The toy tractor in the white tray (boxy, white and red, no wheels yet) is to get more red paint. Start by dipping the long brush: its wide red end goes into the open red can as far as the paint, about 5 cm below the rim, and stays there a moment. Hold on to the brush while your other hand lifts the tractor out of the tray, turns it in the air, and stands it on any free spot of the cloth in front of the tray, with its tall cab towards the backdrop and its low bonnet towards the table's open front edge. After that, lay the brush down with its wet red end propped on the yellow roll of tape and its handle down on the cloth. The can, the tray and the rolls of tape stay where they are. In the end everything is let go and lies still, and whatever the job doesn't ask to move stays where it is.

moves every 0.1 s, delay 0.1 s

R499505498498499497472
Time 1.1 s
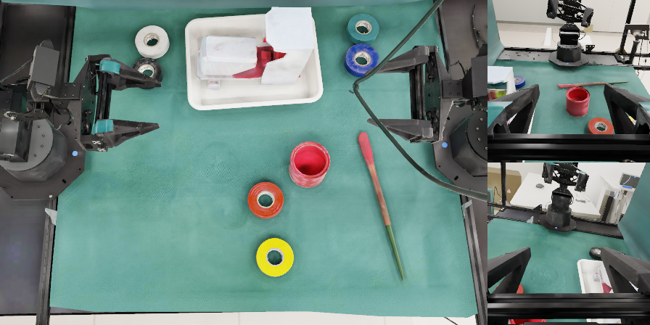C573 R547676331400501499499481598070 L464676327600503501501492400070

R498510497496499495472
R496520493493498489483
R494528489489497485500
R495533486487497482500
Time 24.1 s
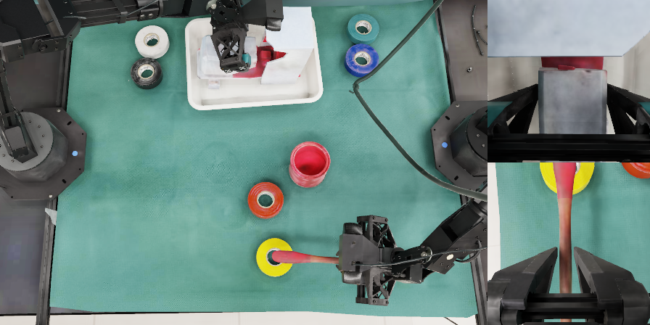C573 R542731270448585505507498600013 L498734380531595502506500400070

L500501498
hold
hold
hold
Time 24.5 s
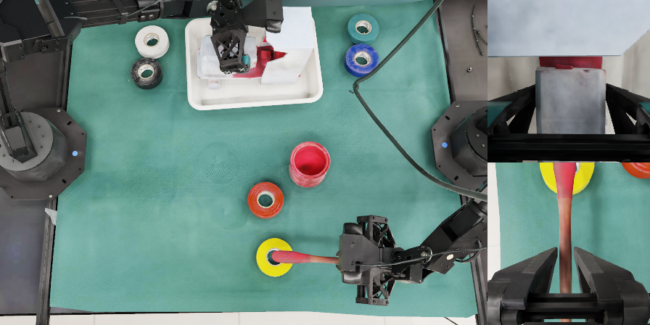C573 R542731270448585505507498600013 L498735379530595502506500400070

hold
L500500500500500500460
L500500500500500500460
L500500499500500500460
L500500500500500500460
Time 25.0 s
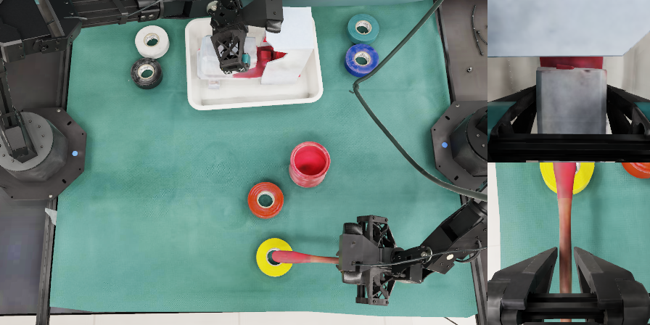C573 R542731270448585505507498600013 L498735380530595502506500400065

L500499499499500500460
L500495500
L500490500
L501474501
L503458502
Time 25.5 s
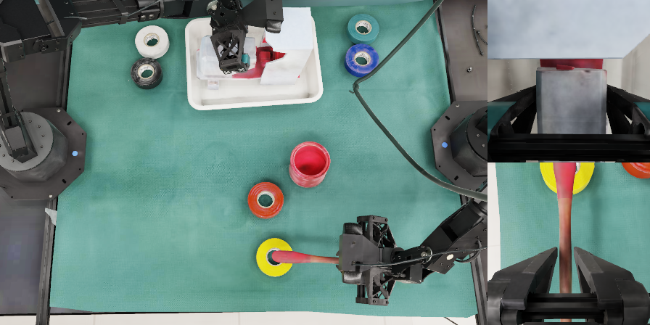C573 R542731270448585505507498600013 L498735379528596501505499400065

L503447494502493498490
L501441485503487496490
L497454472503483495490
L494470465503481496490
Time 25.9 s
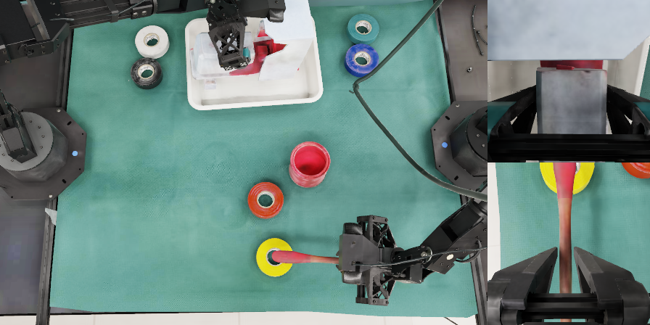C573 R542731270448585505507498600013 L496724375526596503518498402065

L489484462503479497490
L488490464503479498490
L488491465503479498490
L488492465503480498490
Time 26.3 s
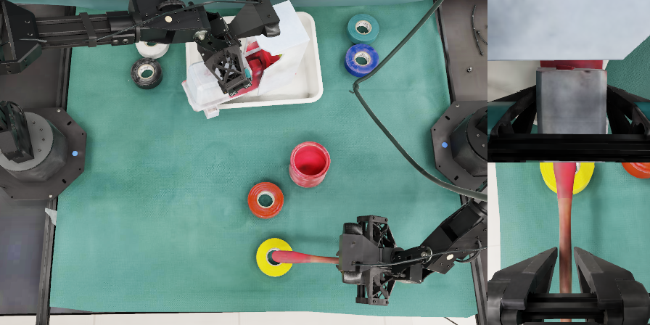C573 R542731270448585505507498600013 L493721361524596512545500411065

L487492465503480498490
L487492464502480498490
L487493465502479498490
L487494465502479499490
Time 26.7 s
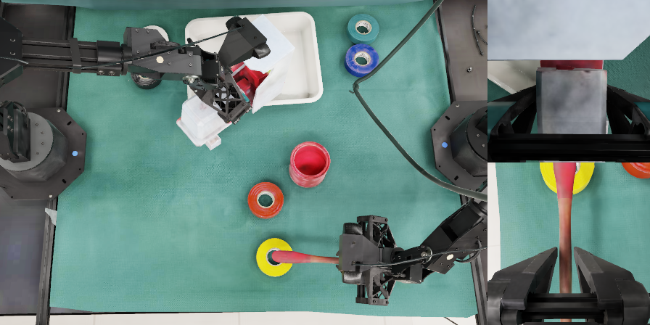C573 R542731270448585505507498600013 L489721347520596519569500427065

L487494465503479499490
L487495465503480499490
L486494466503479499490
L486495466502479499490
